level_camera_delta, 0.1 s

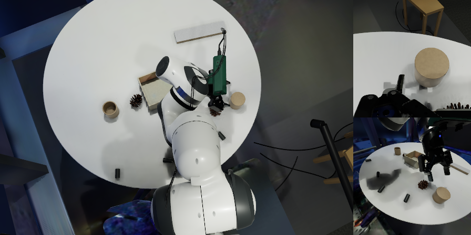R 199 1110 381, 71 71 -3, -5 0 -100, 88. Camera 1212, 0 97 25, 100 0 0

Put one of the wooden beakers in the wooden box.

R505508500500500500500
